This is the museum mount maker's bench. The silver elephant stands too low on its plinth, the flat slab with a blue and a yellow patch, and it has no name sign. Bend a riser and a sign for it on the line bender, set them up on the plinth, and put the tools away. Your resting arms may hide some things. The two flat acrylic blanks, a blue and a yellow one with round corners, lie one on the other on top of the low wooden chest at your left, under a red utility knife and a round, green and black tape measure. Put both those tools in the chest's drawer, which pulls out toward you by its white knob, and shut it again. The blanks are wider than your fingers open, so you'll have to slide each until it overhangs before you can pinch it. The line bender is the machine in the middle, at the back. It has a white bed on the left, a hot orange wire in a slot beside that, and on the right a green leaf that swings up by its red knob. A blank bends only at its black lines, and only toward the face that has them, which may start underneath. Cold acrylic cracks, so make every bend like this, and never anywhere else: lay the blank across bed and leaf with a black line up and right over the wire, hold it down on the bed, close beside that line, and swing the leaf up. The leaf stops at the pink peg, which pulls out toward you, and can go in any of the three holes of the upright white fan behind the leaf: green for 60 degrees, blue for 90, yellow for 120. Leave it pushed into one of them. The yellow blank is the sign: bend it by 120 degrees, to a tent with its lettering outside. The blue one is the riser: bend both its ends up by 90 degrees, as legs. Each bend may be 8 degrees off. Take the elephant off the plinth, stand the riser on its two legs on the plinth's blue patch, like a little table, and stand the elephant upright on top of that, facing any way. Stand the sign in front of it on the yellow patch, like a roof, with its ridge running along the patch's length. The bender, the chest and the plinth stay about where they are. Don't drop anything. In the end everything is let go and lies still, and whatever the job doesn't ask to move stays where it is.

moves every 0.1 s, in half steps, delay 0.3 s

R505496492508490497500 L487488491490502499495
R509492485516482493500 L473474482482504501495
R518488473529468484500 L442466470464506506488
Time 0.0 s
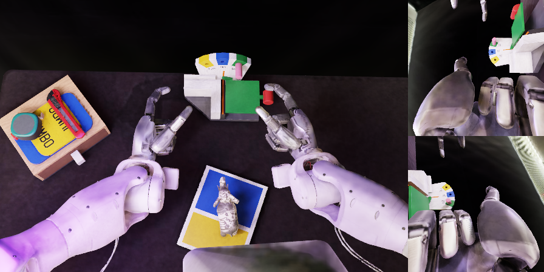C571 R531713344412481544477435427094e617685253 L489724348579495562452558566095e416676251

R520484463542456479500 L419466457445508508491
R519486459546452477493e512490495 L403488455437504516488
R509492453546450475493e502498498 L405514456434502522492
R499502450544452471494 L407530458436494528487
R489506449544454465500 L406540460439488536491
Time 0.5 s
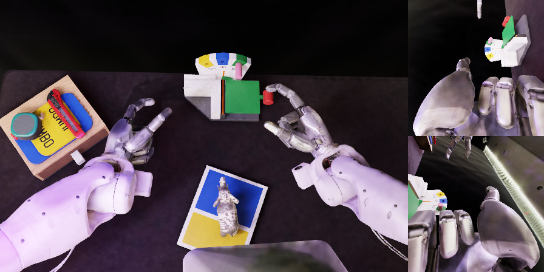C571 R535710336402486513494459409093e620681253 L475718339581519555452575545078e404660244

R481512449541460457500 L410544464447478541488
R481514451540466449500 L412546468453468543492
R481514455541470449494e516470499 L410542474461458546491
R481514459545474451494e514474499 L401542475467450550495e590408592
R481516461549472455495 L409542478477450541500
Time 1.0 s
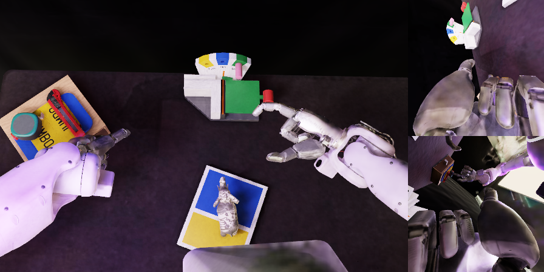C571 R532713321407524471528494404085e621677255 L451729327562568538428569494055e402644243

R480514465551468459500 L413546478486450535500
R480514467551462463500 L433540478490462523500
R480512467550458465500 L457524487497476514500
R478514464546452469495 L478510497499488508500
R478514464544450471495 L496502502
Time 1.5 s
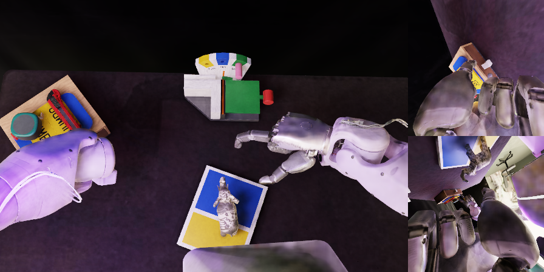C571 R528718310438573471557517419076e623669257 L427740319516592536424535445047e418629261

R476516462538444470500 Le521486511
R475516460530440470500 Le527482512
R475516460532446466500e438412558
R477516460539450462500e439422544
R475518460545458463500
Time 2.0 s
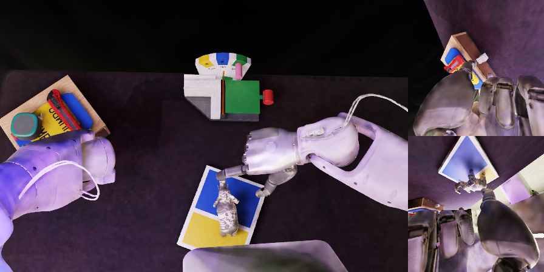C571 R524723301470594484589521459070e618662263 L423743318508593536427530438047e426627266

R477518460548466465500 Le535480514
R482512471538476474500e445436518 Le543478517
R487508481525484482500e445436514 L500496504
R495502492513492491500
hold
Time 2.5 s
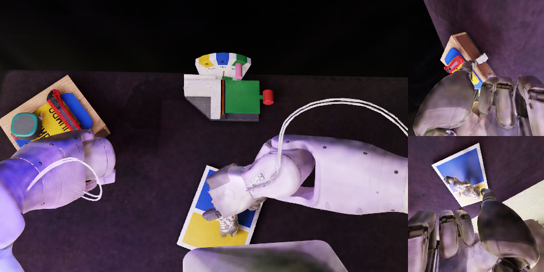C571 R518728291507598519600492505070e602643275 L423743318508593536427530439047e430625268

hold
hold
hold
hold
hold
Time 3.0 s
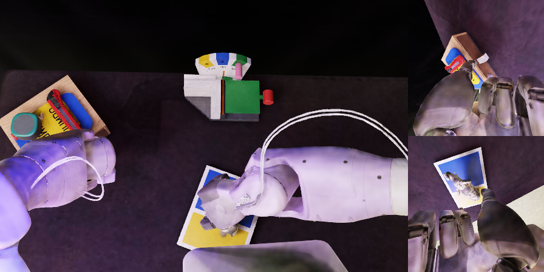C571 R517729289511596527598486510070e596636276 L423743318508593536427530439047e431624269

hold
hold
R500518502 L502514506
R502536502 L503528510
R500548500e471498510 L505538512
R500554500e461496511 L505542516e540530527
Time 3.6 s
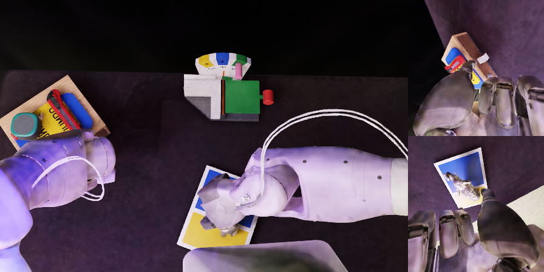C571 R517729289511596527598485510070e596636276 L423743318508593536427530439047e432624269

R500546500 L505540514e546528525
R500540498 L507534514
R498522498500500500460 L504520504500502500461
R498506498500500500460e488490501 L502506500500502500461
R500500500500500502480e490488501 L498500500500500500490
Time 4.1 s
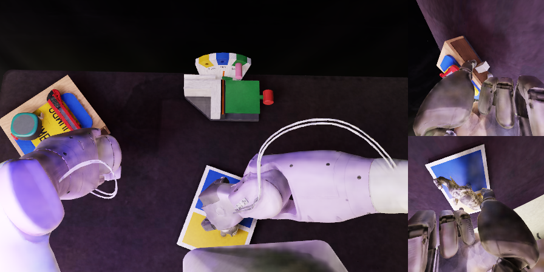C571 R517741290512595527598485509070e590639279 L424753323508593537427530439047e439632274

R500500500500500502481 L498500500500500500490
R498500500500500500481 L498500500500500500490
hold
hold
hold
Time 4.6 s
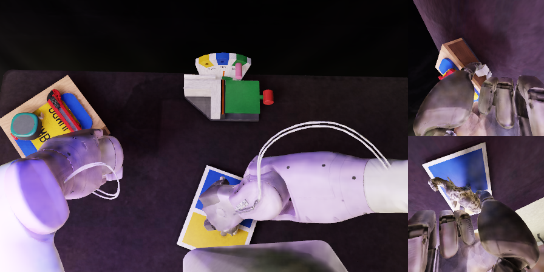C571 R517743290511595528599486509046e588639279 L425754323508593537426531440020e440634275

hold
L511500485
L524500468
R504480500498502500490 L539500451e518478503
R508462501e503458490 L548500437e526476504
R549460515502522500490e538452478 L553500433
R588466526502542500490 L555500433
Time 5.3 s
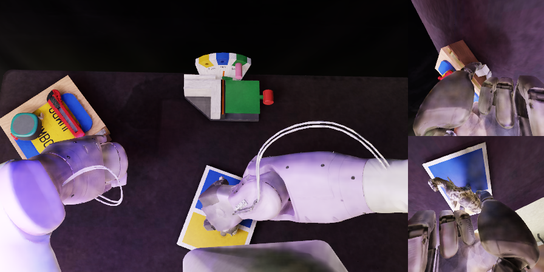C571 R517743290511595528598486509046e588639279 L427754320509593537426531440020e439633274

R612474530500552500490 L555500433
R616482528500552500490 L555500433e534488508
R619490526500552500490 L543500449e553484514
R619494524500552500490 L535500462
R621498522500552500490 L517500479
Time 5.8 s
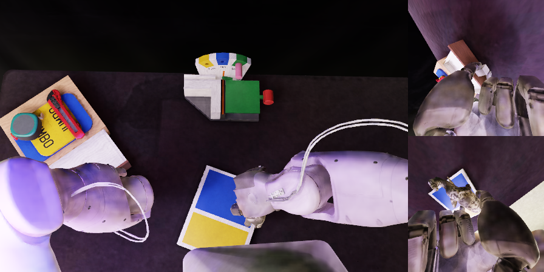C571 R536734294519596522597486479046e604630270 L442754300508593537426530439020e441629274

R621498520500552500490 L506500496e540490507
R619502520500554500490 Le552488507
R617504520502554500490
R619508520500552500490
R619512522500552500490
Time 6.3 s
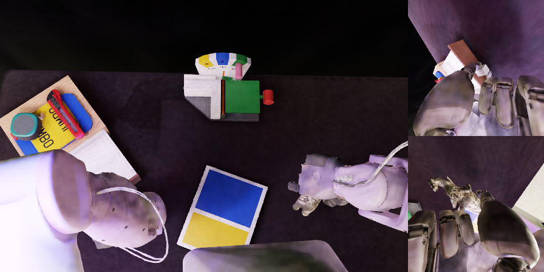C571 R567733299527596510575485436046e625631253 L447754294508593537427530439020e451627276

R613528522500552500490 Le528494502
R607542521500552500490 Le530494502
R577544515500540498490
R551542511500528498490
R526532508500514500490
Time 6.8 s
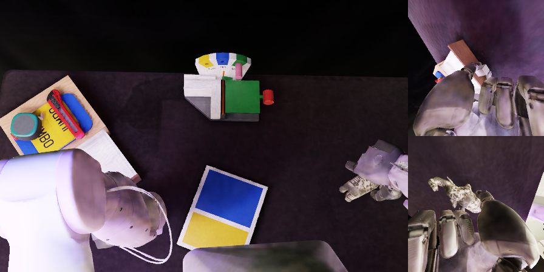C571 R594737304529596498540486410046e636637239 L447754294508593537427530439020e455626277

R508526503
R500514502
hold
hold
hold
